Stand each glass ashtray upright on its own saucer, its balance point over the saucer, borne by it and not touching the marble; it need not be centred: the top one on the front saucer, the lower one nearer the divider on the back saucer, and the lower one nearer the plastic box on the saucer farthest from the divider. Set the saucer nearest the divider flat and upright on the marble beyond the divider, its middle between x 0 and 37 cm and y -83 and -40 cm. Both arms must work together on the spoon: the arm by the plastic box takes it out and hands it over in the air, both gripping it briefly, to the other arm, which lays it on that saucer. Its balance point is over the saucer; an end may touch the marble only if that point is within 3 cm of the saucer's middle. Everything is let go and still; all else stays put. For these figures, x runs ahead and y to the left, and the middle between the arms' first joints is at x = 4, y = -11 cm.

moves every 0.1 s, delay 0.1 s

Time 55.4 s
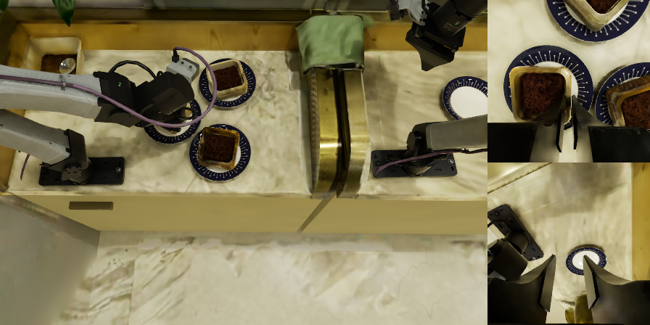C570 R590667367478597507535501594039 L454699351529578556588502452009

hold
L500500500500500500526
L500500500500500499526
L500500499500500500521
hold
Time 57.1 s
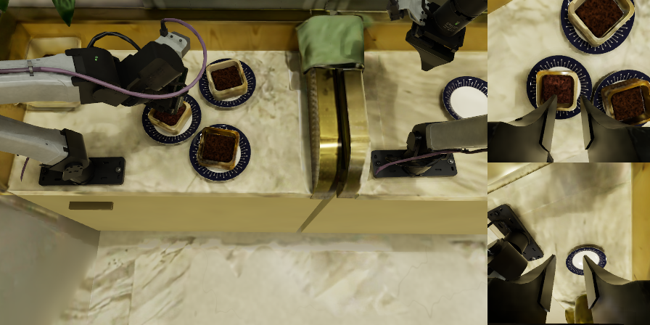C570 R590667367478597507535501594039 L451683356528577558590501456034

L466502510490506507500
L469502508491508506500
L471502508491509505500
L473501508491509504500
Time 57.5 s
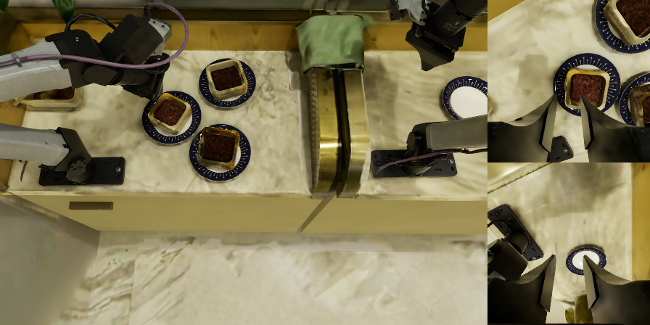C570 R590667367478597507535501594039 L439684362520583553591505458034

L474501508492509504500
L475500509492509503500
L476499510492509503500
L475498512492509502500
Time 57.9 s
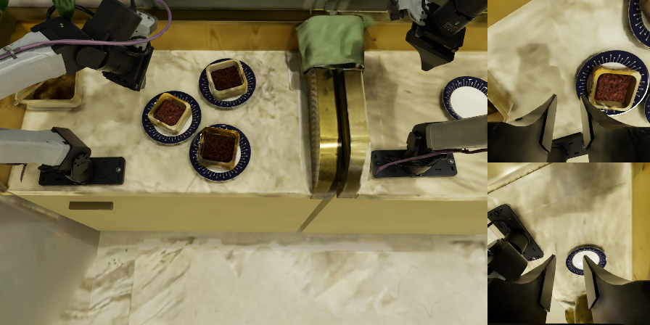C570 R590667367478597507535501594039 L428685368514587548590509458034

L476499514492509502500
L474500515491509502500
L473500516491509503500
L471500518491509503500
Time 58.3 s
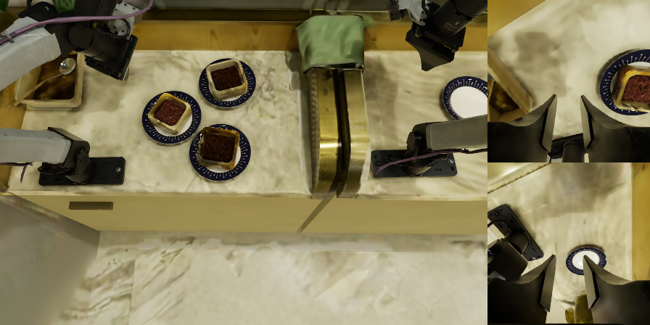C570 R590667367478597507535501594039 L417686374509590542590511458034

L471500518491509502500
L481500512493509500500
L479500510493509500500
L475500510492508501500
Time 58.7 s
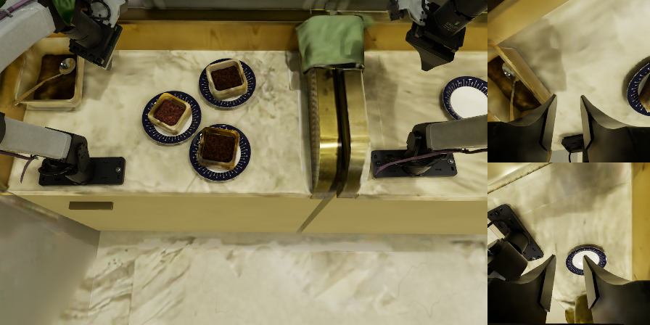C570 R590667367478597507535501594039 L406687380504593535589513456034

L477500511493507501500
L472502507492507501500
L469503503491507501500
L469503502491506501500
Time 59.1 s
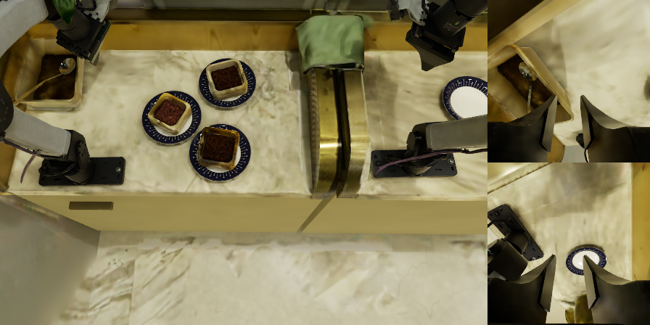C570 R590667367478597507535501594039 L396688384500595530587515454034

L466503498491506501493
L466504493491507502493
L464504490491506502495
L468504489491506502495
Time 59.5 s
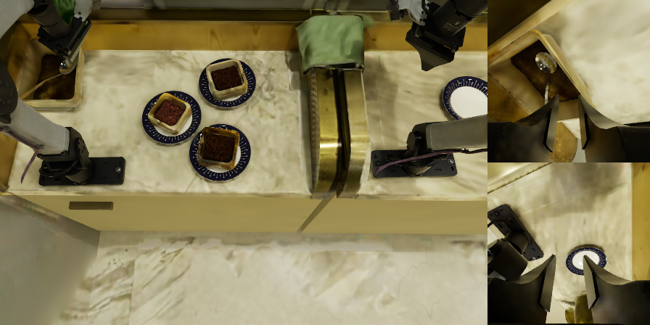C570 R590667367478597507535501594039 L383689385495597524586516452028

L473503489492506501495
L478502490493505501500
L481501490494504501500
L484501491494504501500
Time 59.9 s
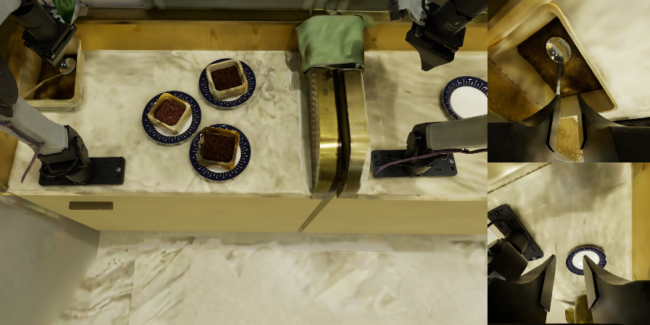C570 R590667367478597507535501594039 L374690382493598519585516450023

L489501493495504500500
L491502493495503499500
L492502494495503499500
L491502493495502499500
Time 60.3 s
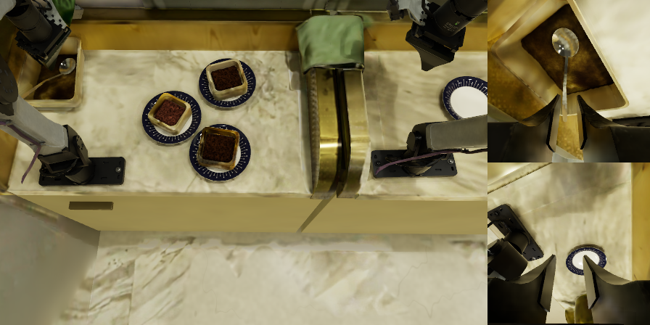C570 R590667367478597507535501594039 L370690381491598518584517448023

L491502493495502499500
L491501493495502499500
L493501494495502499500
L496501495496502498500
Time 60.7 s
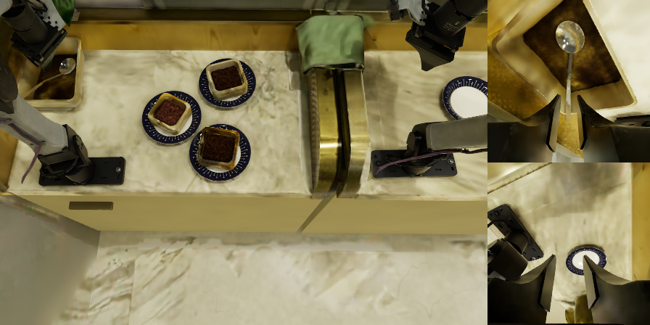C570 R590667367478597507535501594039 L368691381490598516584517448023

L498500496496501498500
L499500496497501498500
L499500496497501498500
L500500496497501498500
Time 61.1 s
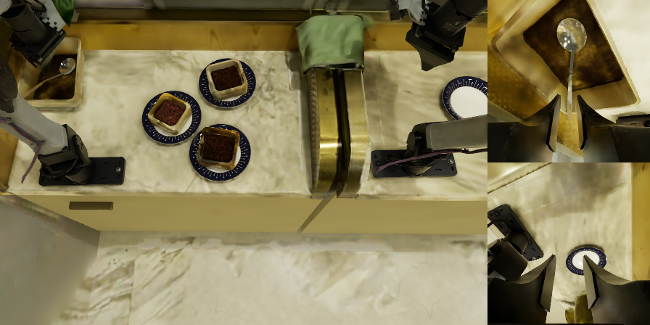C570 R590667367478597507535501594039 L367691380489598515583517447023

L500500497497501498500
L501500498498501498500
L501500498
L502500499
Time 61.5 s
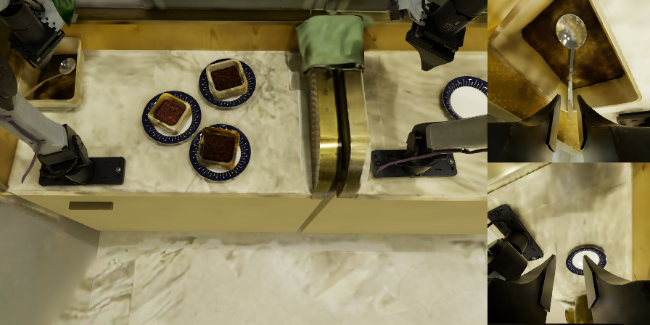C570 R590667367478597507535501594039 L366691380490599513583515446023

hold
hold
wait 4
L501507502497500501500
L500514503494500503500
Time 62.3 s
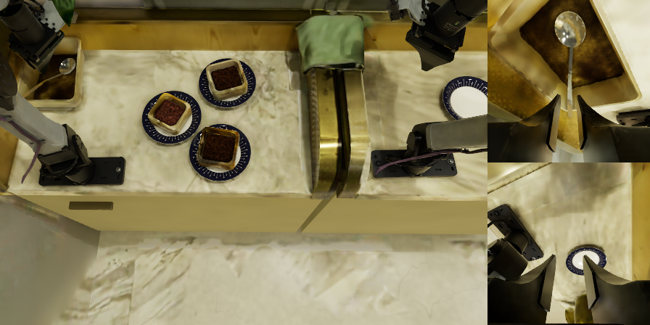C570 R590667367478597507535501594039 L366691379490599512583515446023

L499523503491499505500
L497528503490499508500
L494526504494498508500
L491525505499497508500
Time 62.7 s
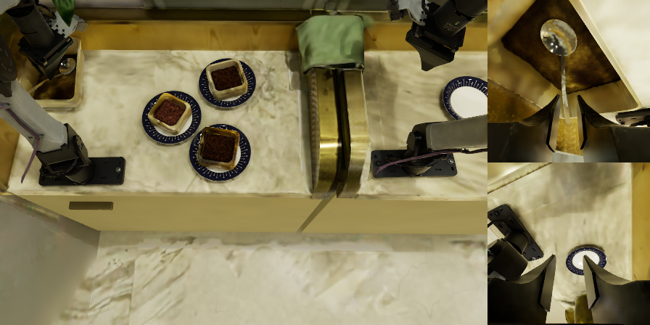C570 R590667367478597507535501594039 L368698379490600501581508443023

L490523504501497507500
L490526503501497507500
L489528503501497507500
L489530503500497507500
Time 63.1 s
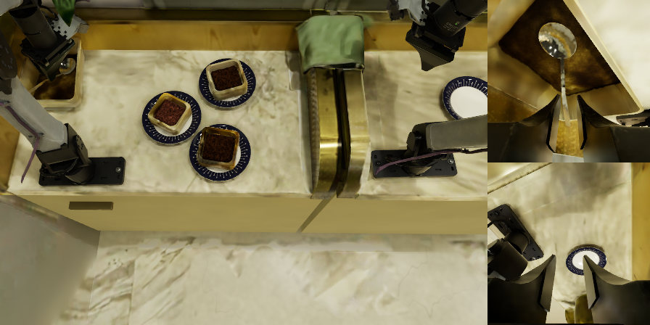C570 R590667367478597507535501594039 L368699379490599501581509442023

L489530502499496507500
L489530502499496507500
L490529502499496507492
L489528502499496508492
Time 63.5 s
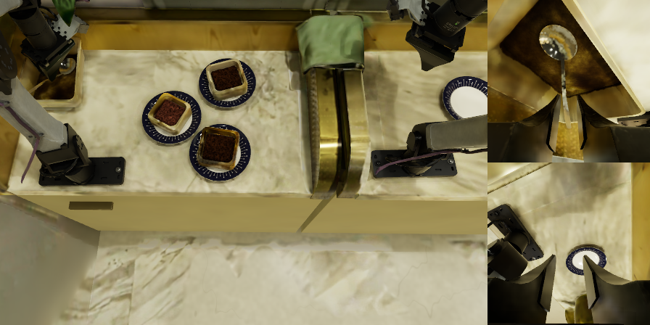C570 R590667367478597507535501594039 L368699379491600502581509442022

L489527502499496508495
L489527502499496508500
L489527502499496508500
L489527502499496508500
L489527502499495508484
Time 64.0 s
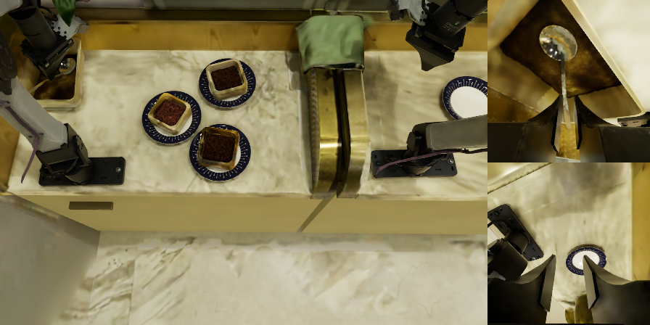C570 R590667367478597507535501594039 L368699379491600502581509442016

L489527502499495508484
L489527502499495508495
L489527502499495508500
L489527502499495508500
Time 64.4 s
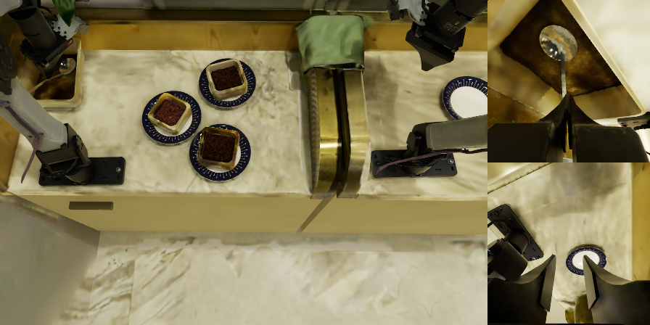C570 R590667367478597507535501594039 L368699379491600502581509442000

L489527502499495508500
L490520502499495508500
L492513501499495508500
L494502501499495508500
L496492501498495508500
L497481501498495508500
L499473503500496506500
L500475498499496505500
L501479491498497504500
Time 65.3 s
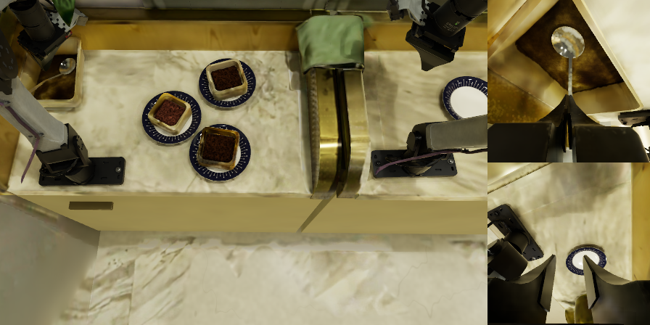C570 R590667367478597507535501594039 L367694383487599504581513443000

L501486489497497503500
L500489491498497503500
L499490494500497504500
L498491495500498504500
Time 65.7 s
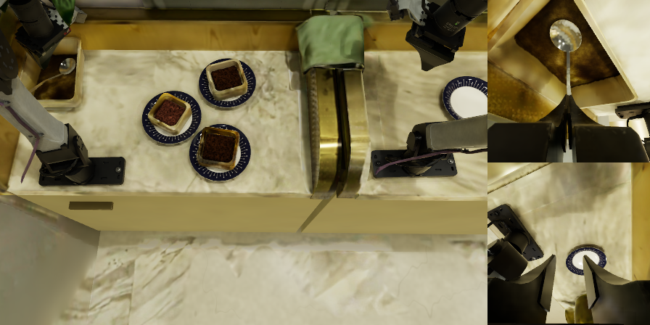C570 R590667367478597507535501594039 L368692381487599501582511443000

L498492495501498504500
L498492496501498504500
L498493497501498504500
L499495497501499503500
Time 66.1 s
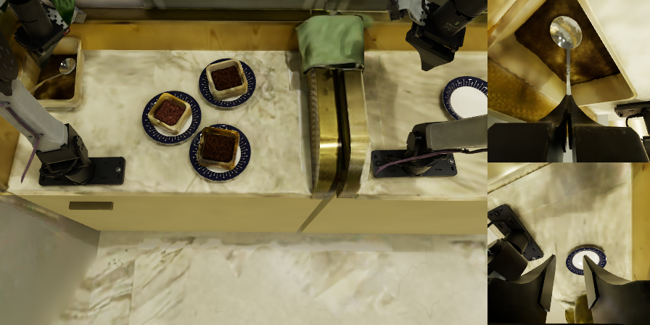C570 R590667367478597507535501594039 L368691381486599501582512444000

L499498498
hold
L500502498
L500502498
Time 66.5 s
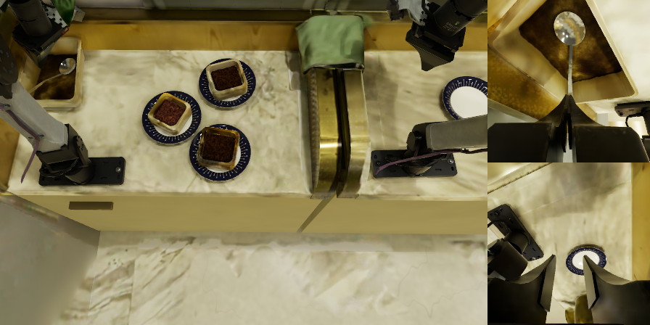C570 R590667367478597507535501594039 L367689381483599502582515445000

L501502498
L501502498
L501502498
L501502499
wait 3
L499502498503501498514
L498503497506502497507
